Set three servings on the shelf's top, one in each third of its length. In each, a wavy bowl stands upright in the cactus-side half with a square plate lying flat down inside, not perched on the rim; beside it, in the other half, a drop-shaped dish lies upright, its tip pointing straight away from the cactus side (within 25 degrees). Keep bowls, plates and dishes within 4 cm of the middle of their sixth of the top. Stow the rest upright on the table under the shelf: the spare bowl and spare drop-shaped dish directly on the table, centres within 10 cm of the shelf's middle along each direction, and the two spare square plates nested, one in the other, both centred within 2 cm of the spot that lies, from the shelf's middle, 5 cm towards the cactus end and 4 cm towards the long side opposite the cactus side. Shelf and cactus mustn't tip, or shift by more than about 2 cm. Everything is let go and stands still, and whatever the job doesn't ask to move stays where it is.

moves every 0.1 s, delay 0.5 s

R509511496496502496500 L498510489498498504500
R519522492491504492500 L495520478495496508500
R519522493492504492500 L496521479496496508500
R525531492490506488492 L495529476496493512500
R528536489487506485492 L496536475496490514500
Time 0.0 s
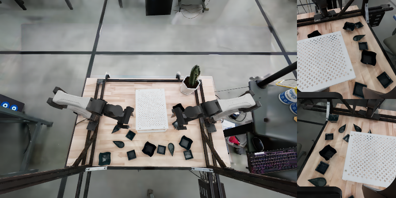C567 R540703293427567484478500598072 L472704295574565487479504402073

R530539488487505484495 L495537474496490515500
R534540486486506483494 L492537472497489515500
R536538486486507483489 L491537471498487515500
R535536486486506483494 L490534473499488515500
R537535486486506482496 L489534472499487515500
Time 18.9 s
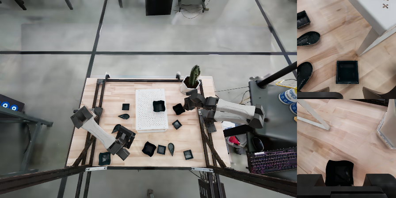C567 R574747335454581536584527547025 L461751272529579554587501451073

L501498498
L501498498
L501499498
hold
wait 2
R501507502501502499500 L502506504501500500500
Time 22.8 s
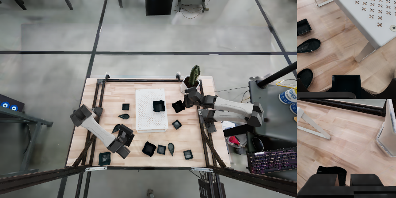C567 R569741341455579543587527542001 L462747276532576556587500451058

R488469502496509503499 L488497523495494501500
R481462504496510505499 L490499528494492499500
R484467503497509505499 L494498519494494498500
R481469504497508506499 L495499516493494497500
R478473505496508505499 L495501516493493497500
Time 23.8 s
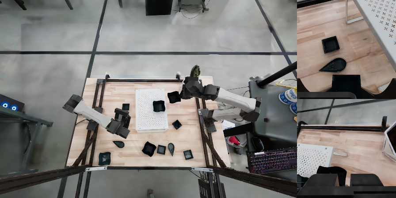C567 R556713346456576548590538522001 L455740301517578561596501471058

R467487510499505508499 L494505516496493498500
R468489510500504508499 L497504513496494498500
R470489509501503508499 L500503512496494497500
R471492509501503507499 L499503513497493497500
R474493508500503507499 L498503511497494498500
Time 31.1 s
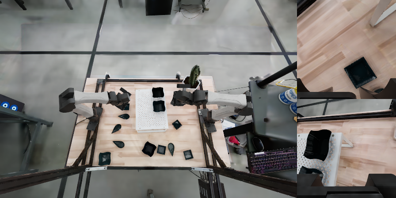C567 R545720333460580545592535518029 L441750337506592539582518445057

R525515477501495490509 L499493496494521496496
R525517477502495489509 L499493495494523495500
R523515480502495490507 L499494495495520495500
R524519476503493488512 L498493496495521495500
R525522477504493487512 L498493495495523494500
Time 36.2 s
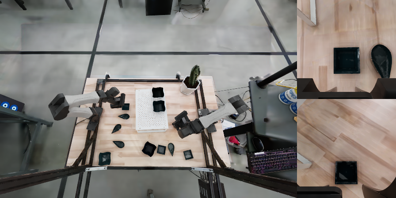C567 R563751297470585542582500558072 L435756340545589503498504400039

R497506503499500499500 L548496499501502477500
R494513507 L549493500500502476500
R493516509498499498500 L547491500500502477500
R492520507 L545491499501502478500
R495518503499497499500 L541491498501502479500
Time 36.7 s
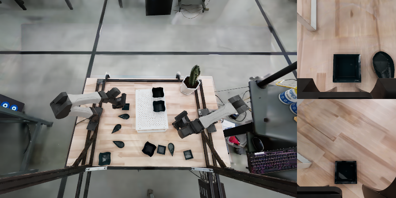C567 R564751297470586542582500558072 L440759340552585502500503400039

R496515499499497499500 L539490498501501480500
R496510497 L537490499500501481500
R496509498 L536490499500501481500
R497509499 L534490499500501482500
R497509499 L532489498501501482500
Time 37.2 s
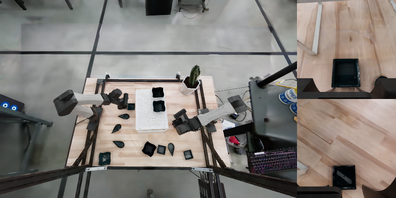C567 R563753301473587541583500556072 L454760340571570501499502400039

R494512501500498502500 L532488498501501482500
R491514503500498503500 L531488498501501483500
R491514504 L530488498501501483500
R491512504 L529487498501501483500
R494510504500499501500 L532484499501501482500
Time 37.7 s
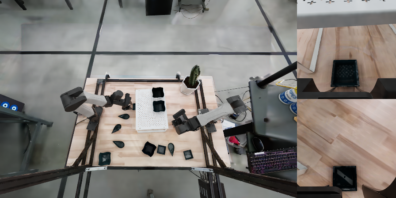C567 R562755301472587540582500557072 L465761339584555500500501400039

R496508504 L535481500502501481500
R499505502 L536481501502500481500
R500503501 L537480503503500481500
R501502500501500500478 L534483505502499484500
R501501500501500500478 L529486506502498486500
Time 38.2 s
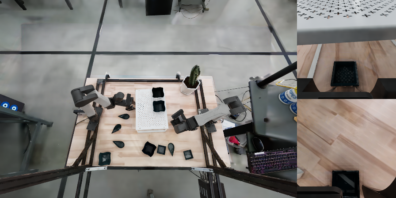C567 R560760302471587540581501558072 L475761339591541500500501400039

R501501500501500500487 L520489505502498491500
R502501500501500499493 L513492504502498495500
R505492498501501499493 L496497502501498501500
R508482495501501499493 L481504500500499507500
R512473494 L467510499500499512500
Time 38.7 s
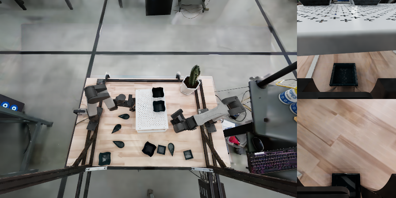C567 R559761303470587539581501558061 L484762338596527499499500400039

R511471494 L469509499500500512500
R508459496500498498490 L471500501501501517500
R507452498499495495490 L471492501501502523500
R506445501497491493490 L472489492498502519500
R506443504495487492490 L474496485494501514500
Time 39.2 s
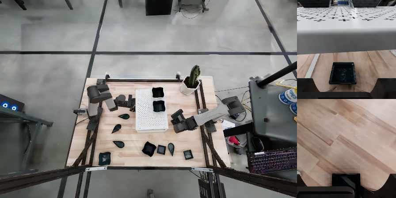C567 R561761302472587540581500559058 L483762338597526499499499400039

R507449510495485491490 L472515470488501517500
R508456514495483490504 L470522459485502519500
R508463513496483490500 L472518457486502517500
R506468511496483491490 L474512457486501516500
R504470511495482493490 L474510459487500516500
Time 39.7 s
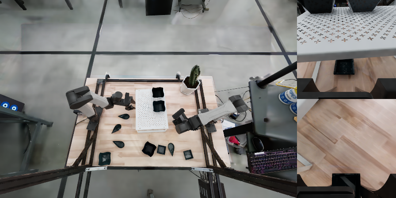C567 R561748300472589537578499563058 L474754338593536500500501400039

R502472511495483493490 L474508459487499517500
R501473513495483494504 L476503459487499516494
R499474513496482495500 L477498460488499516494
R499477512496483495490 L480495463489499515500
R498477513496483496490 L479493465490499516500
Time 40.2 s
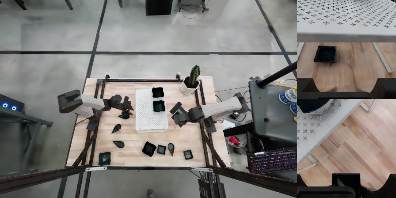C567 R559735306474593528567497574058 L467756324587548488494486401039

R497476514496483497490 L479491466490498516500
R496474515496483498504 L478490466491498516500
R495474516497482499500 L474490466492498517500
R494475516497482500490 L472490468493498518500
R495476517497482501490 L472490470494498518500
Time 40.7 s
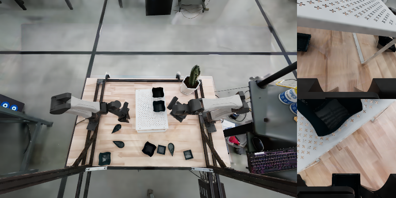C567 R556727312473595518554499584058 L460754306578557475491470405032

R494476518498483501490 L470488471495497518500
R493476519498483502504 L468488472496497519500
R492477518499483502500 L468487473497497518500
R492478520499483503490 L467486475498497519495
R491479521500483503490 L466485477500497519495
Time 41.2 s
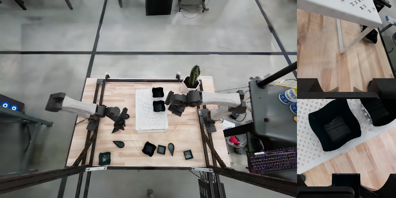C567 R551720320470595510539503592058 L451750291566565463492457410032

R491479522500484504490 L466485478500497518500
R489480523500485504504 L465486479502496518500
R488481523501485504500 L463489480504496519500
R489483521501486504490 L466491482506496519500
R489485521501488504490 L469493480506496518500
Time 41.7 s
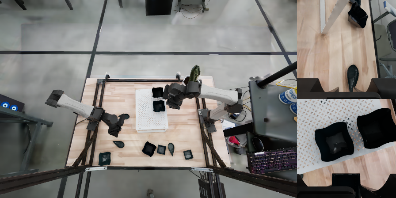C567 R545713329463593504523505597058 L440745277550574456498450414027

R489487521501490503490 L470496478507497516500
R489488519501491503504 L473497478506497513500
R490491517501492503500 L480500479505498510500
R493492513501493502490 L489503482505497506500
R495492511500494502490 L494505485504497504500
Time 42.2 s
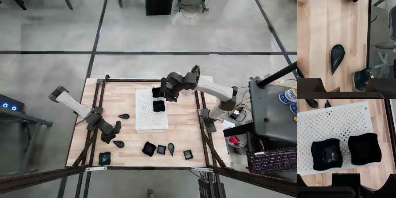C567 R538708341456590500509504600058 L427740265532583453505449414026

R495492509500495501490 L498503485503497501500
R499493505500497500504 L504498488501497499500
R500493504500497500500 L507498489500498497500
R501494503500497500490 L509499491499498496500
R499493505 L509501491499499496500
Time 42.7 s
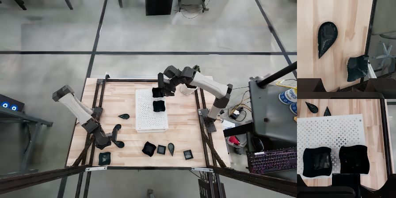C567 R532706349452588499501502600058 L416742256516589457511455411026

R499493506500498501490 L508503492500499497500
R499494506499498501504 L506506494
R499494505 L504507496
R499493504500498501490 L503506497
R501494501 L502505499
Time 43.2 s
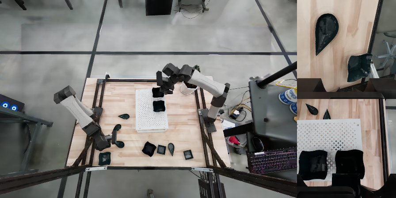C567 R530705353451587498497501600058 L415744254513590459514458410026

R503494498 L502504500
R504494498499499499504 L502504500
R504494498 L502504501
R504494498499499499490 L501504501
R504496498 L501503502
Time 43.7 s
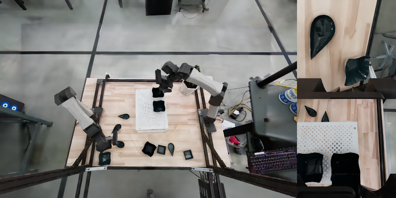C567 R528705356449586498496500600058 L416746252514590458514456411026

R504498498 L501502502
R503500499499500499504 L501501502
hold
R500500501500500500490
R499500501
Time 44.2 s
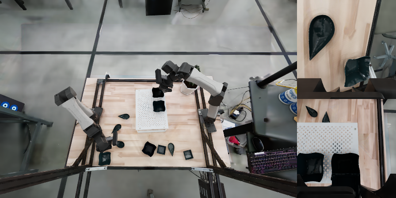C567 R528704356449586498495500600058 L416746251514590458513457411026

hold
R499500500500500501504
hold
R489507500501500501490 L501505497
R480514500 L502510494500499499500
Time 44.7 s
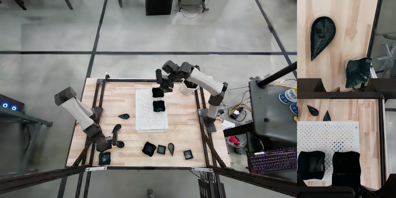C567 R529704355450587496495501600058 L417747252515590459513457411026

R473519500502500502490 L502513493500499498500
R469521502503500503504 L503512492499499497500
R470518500503500504500 L505505493498499497500
R475515499503501503490 L506501494498499497500
R482512500502502502490 L505498495498499498500
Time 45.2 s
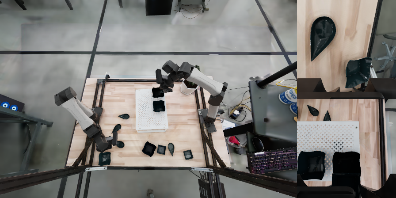C567 R528704355450587496495501600058 L417748252515590460513458410026

R488510501502503501490 L504499496
R492508502502503501504 L503499497
R494507501502503501500 L502500497
R495507501502503500490 L504505493499500499500
R495506501502503500490 L506510488498500499500
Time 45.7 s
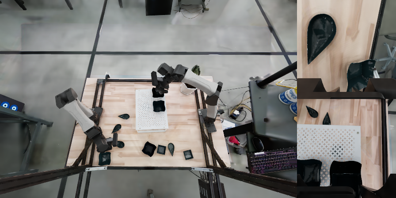C567 R521710355449586495492500600058 L417751250517590460513458410026

R495509501 L506514488
R495514502501502499504 L505514490499501500500
R498515502 L503511493
R498510502500501499490 L501508495500501500500
R499508502 L500504497500501500488
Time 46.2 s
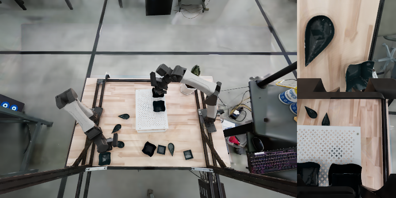C567 R519712355448586496492500600058 L417752249517590460513457411026

R500505501 L499502498500501500488
R500505501500500499514 L500501499500500500482
R500504501500500499508 L500501499500500500492
R500503501500500499506 L500501500500500500495
R501503500500500499494 L499500500
